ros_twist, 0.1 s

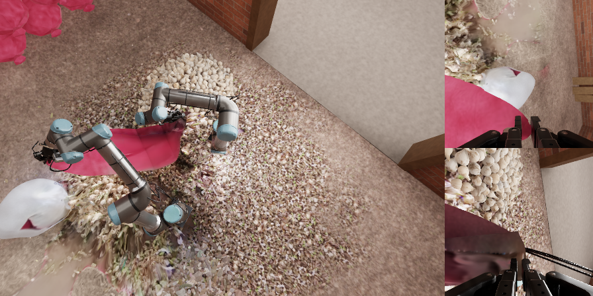R 219 -238 550, -40 -60 -69, -38 -57 73, 9. L 622 365 797, 41 62 -67, 37 55 74, 15. Camera -276 161 1927, 12 -23 -97, -89 -46 0

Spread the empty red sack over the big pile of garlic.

right_twist: {linear: {x: 0.025, y: -0.055, z: 0.007}, angular: {x: 0.02, y: -0.02, z: 0.06}}
right_gripper: {position: 0.000}
left_twist: {linear: {x: 0.006, y: 0.012, z: -0.025}, angular: {x: -0.02, y: 0.03, z: 0.06}}
left_gripper: {position: 0.000}
